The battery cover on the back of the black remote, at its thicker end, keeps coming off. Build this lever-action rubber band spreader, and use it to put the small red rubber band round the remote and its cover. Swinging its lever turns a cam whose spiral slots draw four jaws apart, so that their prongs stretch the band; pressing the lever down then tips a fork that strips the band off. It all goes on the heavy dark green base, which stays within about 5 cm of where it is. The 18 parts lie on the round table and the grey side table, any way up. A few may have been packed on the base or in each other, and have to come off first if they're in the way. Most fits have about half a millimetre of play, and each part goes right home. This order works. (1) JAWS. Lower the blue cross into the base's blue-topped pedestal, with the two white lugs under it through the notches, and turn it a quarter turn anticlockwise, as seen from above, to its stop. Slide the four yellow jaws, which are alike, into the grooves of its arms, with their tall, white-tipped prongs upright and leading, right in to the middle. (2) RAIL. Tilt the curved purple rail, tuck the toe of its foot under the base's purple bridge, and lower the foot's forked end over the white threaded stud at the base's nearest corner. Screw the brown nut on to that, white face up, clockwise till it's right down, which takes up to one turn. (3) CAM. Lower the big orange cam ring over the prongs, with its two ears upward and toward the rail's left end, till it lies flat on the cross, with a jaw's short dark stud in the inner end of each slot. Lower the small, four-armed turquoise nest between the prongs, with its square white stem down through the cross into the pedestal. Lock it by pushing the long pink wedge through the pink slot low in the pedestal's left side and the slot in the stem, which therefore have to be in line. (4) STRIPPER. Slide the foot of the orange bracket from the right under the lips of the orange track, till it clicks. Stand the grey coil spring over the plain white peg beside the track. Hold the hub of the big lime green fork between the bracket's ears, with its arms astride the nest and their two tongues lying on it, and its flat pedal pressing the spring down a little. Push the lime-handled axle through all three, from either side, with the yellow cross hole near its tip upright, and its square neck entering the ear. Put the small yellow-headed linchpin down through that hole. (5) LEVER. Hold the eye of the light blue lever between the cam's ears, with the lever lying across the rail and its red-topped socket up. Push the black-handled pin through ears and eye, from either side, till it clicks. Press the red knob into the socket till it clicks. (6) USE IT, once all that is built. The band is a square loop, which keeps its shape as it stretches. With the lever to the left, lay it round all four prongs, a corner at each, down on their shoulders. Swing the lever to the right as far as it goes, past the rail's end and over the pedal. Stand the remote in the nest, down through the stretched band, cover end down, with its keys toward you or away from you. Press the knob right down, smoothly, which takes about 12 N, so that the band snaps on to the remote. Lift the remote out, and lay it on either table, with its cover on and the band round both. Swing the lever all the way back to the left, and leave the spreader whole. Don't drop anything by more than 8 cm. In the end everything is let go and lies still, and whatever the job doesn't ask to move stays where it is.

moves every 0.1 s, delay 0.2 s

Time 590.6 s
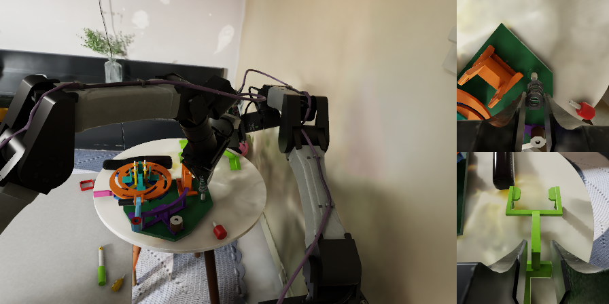C533 R504627457404529492491499600027 L501621404526587542585501447021

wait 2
L499503500
L500506500501501501490
L500508500
L499512499502501501490
L498514498
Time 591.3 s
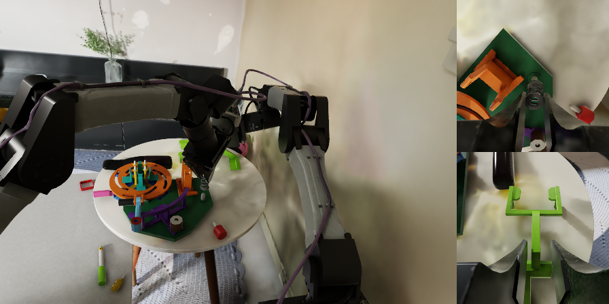C533 R504627457404529492491499600027 L502621405526586544585501447021

L497510498501502502490
hold
L500495501503502500490
L499496499
L498496498
